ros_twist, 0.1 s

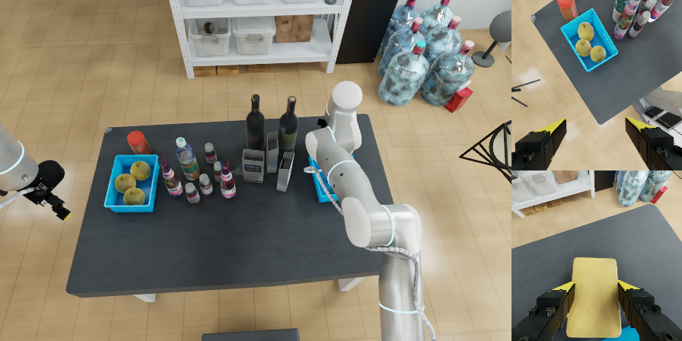R 924 -374 45, 33 -5 -94, -32 -95 -6, 55. L 501 547 316, 0 1 -100, -54 -84 0, 81. Camera 95 -17 1204, 50 -2 -87, -4 -100 0

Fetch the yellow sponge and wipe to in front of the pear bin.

right_twist: {linear: {x: -0.008, y: -0.006, z: 0.260}, angular: {x: 0.01, y: 0.03, z: 0.46}}
right_gripper: {position: 0.014}
left_twist: {linear: {x: 0.000, y: 0.000, z: 0.000}, angular: {x: 0.00, y: 0.00, z: 0.00}}
left_gripper: {position: 0.080}
